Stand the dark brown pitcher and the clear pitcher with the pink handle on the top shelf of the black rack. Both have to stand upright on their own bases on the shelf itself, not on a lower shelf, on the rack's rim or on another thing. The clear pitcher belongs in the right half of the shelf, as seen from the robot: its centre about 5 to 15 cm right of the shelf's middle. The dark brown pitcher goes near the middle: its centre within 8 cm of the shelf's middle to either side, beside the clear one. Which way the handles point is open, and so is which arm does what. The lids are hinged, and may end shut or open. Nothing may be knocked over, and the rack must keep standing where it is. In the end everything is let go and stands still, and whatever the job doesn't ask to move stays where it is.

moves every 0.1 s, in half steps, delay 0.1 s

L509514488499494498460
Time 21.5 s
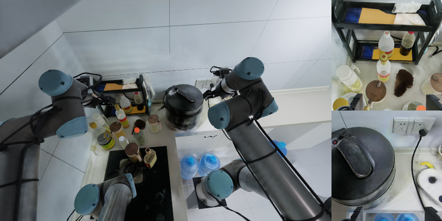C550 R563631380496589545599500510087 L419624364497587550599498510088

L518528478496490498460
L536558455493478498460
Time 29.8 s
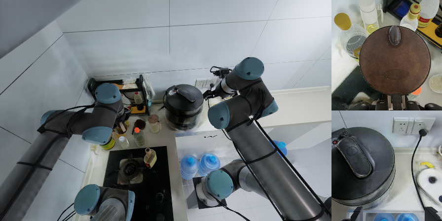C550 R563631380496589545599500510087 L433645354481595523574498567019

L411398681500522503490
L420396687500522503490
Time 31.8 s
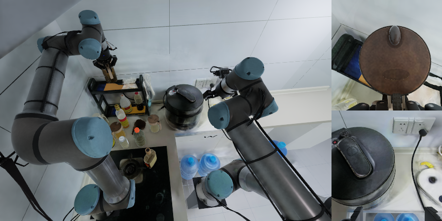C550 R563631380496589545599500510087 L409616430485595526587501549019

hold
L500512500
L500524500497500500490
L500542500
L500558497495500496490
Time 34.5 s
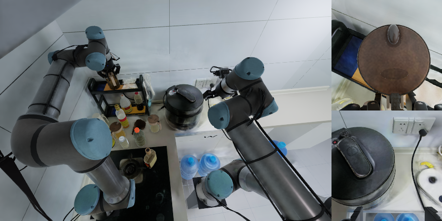C550 R563631380496589545599500510087 L409631430486596524587500549049

hold
hold
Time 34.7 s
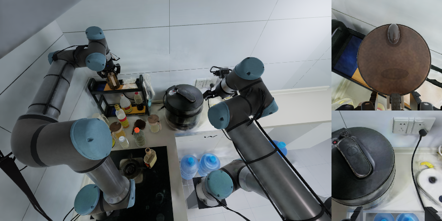C550 R563631380496589545599500510087 L409632430486596524587500549049

hold
L512496486
L523494472499498498500
L542500457498494497500
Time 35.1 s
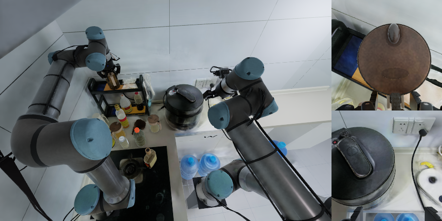C550 R563631380496589545599500510087 L409631429486596524587500549049

L561512445495490496500
L591534429492482493491
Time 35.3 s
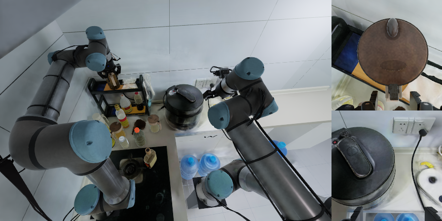C550 R563631380496589545599500510087 L411631427487596524587500550049

L618556418490476490491
L644580408487468487491
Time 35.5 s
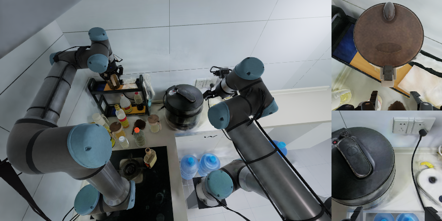C550 R563631380496589545599500510087 L418633422487597521584499554049

L661600405485464487490
L670614403483462485500
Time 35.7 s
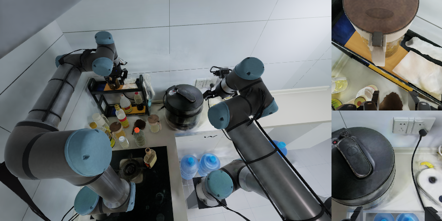C550 R563631380496589545599500510087 L426638417489598518580498560040

L676622403483462485500
L677628402485462484500
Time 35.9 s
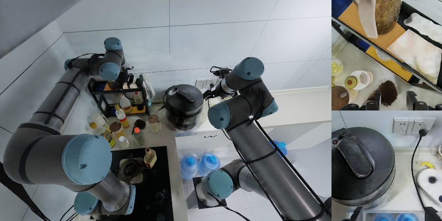C550 R563631380496589545599500510087 L437645411491599514575498566040

L680632403485462484500
L677636405485460484500
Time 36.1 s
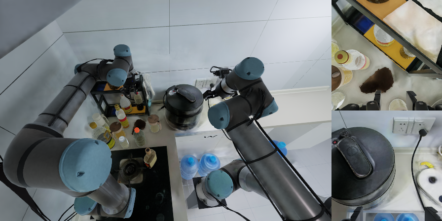C550 R563631380496589545599500510087 L448653406493599510570498572039

L677638408485460484500
L668642412483460485500
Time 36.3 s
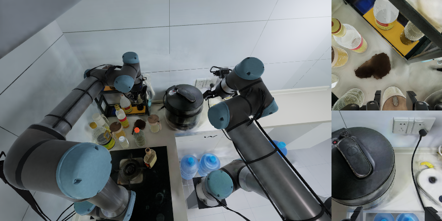C550 R563631380496589545599500510087 L458660400496600507563497577039

L663644416483462485500
L641638428485466487500
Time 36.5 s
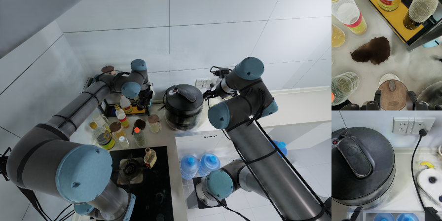C550 R563631380496589545599500510087 L468669395499600503557498582039

L622630438487470487500
L590612453490478490500
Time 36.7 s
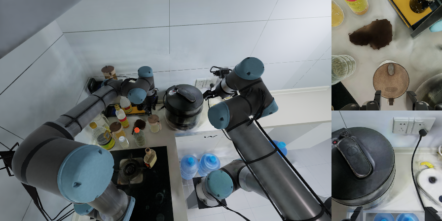C550 R563631380496589545599500510087 L477677391501600500551499586039

L564596465492484493500
L538568478495490496500
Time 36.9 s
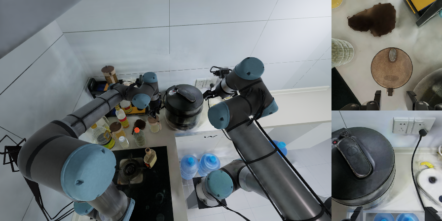C550 R563631380496589545599500510087 L482683388504600498547500588039

L523544487496494498500
L512526493
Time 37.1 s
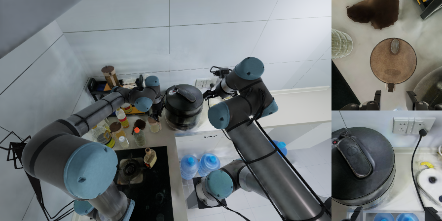C550 R563631380496589545599500510087 L484687387504600498545500589039

L506514495
L503510498
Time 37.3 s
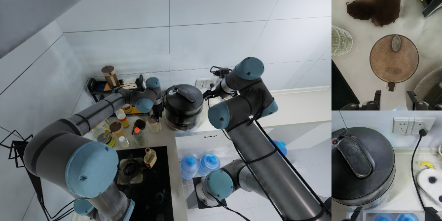C550 R563631380496589545599500510087 L485688387504600497544500590039

L502506499
L502506499
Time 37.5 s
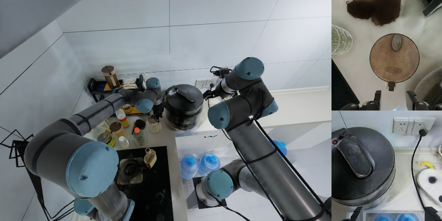C550 R563631380496589545599500510087 L485688387505600497544501590039

hold
hold
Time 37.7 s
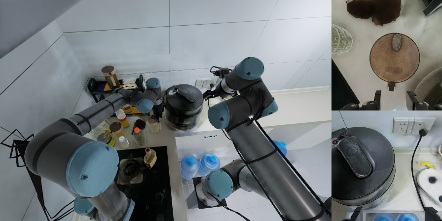C550 R563631380496589545599500510087 L485689386504600497544501590039

hold
hold
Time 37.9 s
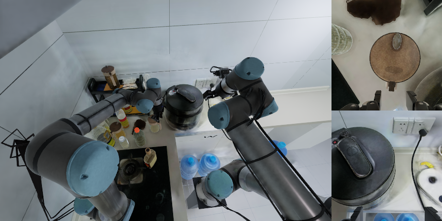C550 R563631380496589545599500510087 L485689386504600497544501590039

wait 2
L499516498503502500500
L499536496
L501554494
L502568496
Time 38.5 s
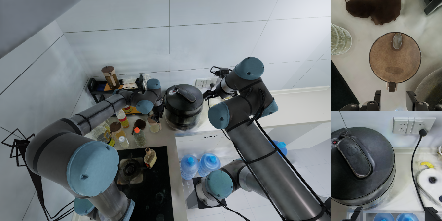C550 R563631380496589545599500510087 L485691386504600498545500589039

L502572496
L503572498
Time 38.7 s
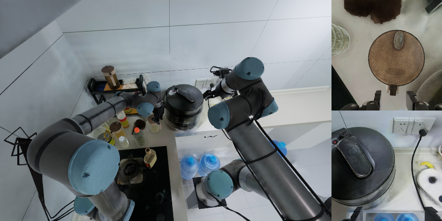C550 R563631380496589545599500510087 L485696386504600498545500589039

L502552499500502500462
L502534499500502500462
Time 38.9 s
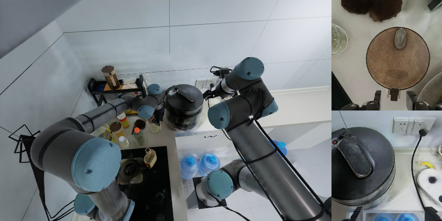C550 R563631380496589545599500510087 L485700386504600498545500589039

L500518500500502500462
L500506500
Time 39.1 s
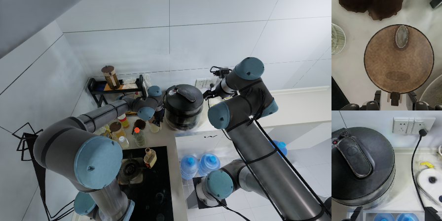C550 R563631380496589545599500510087 L485701386504600498545500589035

L500502500500500500470
L499500498498500501482
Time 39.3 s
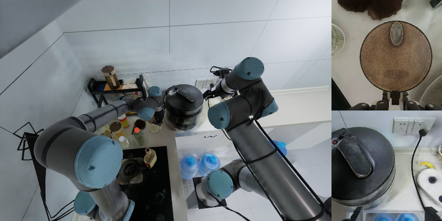C550 R563631380496589545599500510087 L485702386504600498546500589019

L499500498498500501482
L499500498498500501482
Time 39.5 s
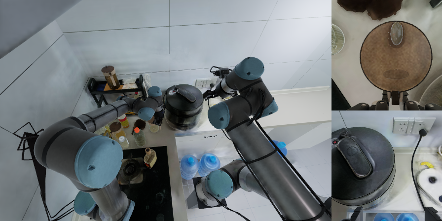C550 R563631380496589545599500510087 L485702386504600498546500589019

L499496498
L500490500
L500480500
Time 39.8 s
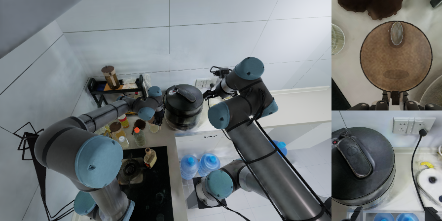C550 R563631380496589545599500510087 L485702386504600497546500589019

L500470500
L500462503
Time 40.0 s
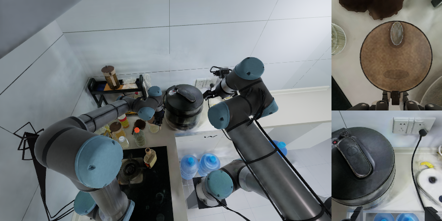C550 R563631380496589545599500510087 L485702385504600497546501589019

L500456503
L500462503
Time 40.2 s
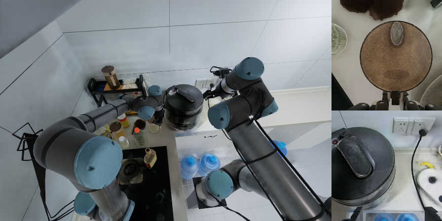C550 R563631380496589545599500510087 L485699385504600497546501589019

L500472503
L500480503
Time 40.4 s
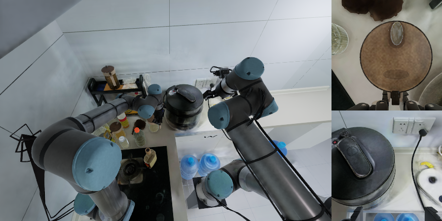C550 R563631380496589545599500510087 L485698385504600497546501589019

L500486503
L500488503
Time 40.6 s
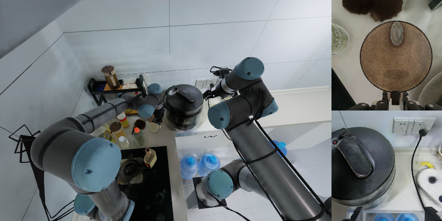C550 R563631380496589545599500510087 L485697385504600497546501589019

L500490503
L500492503
